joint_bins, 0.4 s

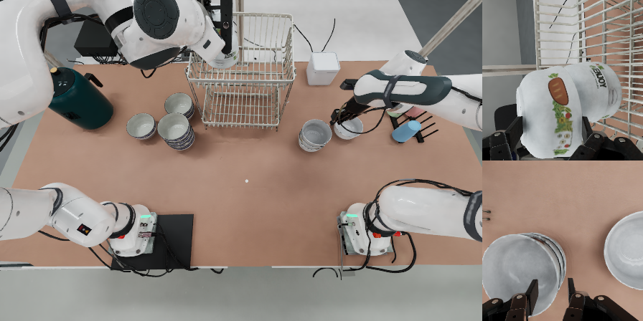R joints -18 -12 27 -148 27 136 -20, 421 -416 175, -1 21 -98, 17 -96 -21, 39. L joints -31 -6 -12 -111 46 143 26, 556 116 530, 79 -11 -60, -60 7 -80, 73. Camera -55 18 936, 36 1 -93, -1 -100 -2

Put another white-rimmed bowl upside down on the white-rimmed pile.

128 129 128 129 128 127 127 114 132 135 128 124 168 146 94 93
